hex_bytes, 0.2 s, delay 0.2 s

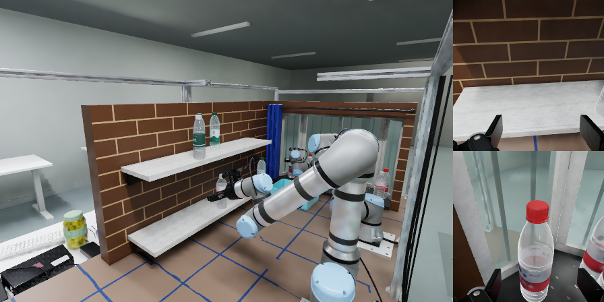R 592 562 2025, 22 42 88, 97 1 -25, 88. L -55 456 1043, -66 43 62, 69 0 73, 88. Camera 774, 0 22 97, 100 0 0

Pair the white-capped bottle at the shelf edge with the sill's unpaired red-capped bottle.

8167B17668288017EE0008018057FE800800800000
